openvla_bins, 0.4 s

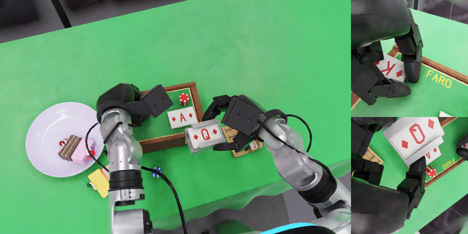R 77 32 644, -67 48 56, -29 -87 39, 53, tips 12 48 133, 11 111 128, -32 41 64. L -76 -11 741, 42 32 85, 15 90 -42, 7, tips 7 -78 119, 7 -92 127, -39 -44 57. Camera 771, 0 -40 -92

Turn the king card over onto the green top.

128 128 128 128 128 128 95 128 128 128 128 128 128 128 128 128 126 128 127 128 128 128 33 128 128 128 128 128 128 128 128 128
